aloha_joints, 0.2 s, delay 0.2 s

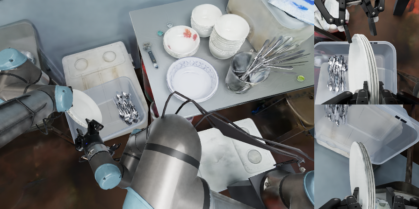R joints 141 -22 92 -217 -119 -2, 488 210 -72, 84 27 -47, -44 85 -29, 52. L joints 67 -53 101 -135 -100 -28, 591 248 -39, -11 -14 -98, -11 99 -13, 18. Camera 148 -4 756, 37 -13 -92, -32 -95 0
[1.176, -0.927, 1.766, -2.362, -1.745, -0.490, 0.21, 2.459, -0.377, 1.597, -3.796, -2.080, -0.039, 0.60]

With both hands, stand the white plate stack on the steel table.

[1.176, -0.927, 1.766, -2.362, -1.745, -0.491, 0.00, 2.449, -0.357, 1.570, -3.785, -2.073, -0.045, 0.59]
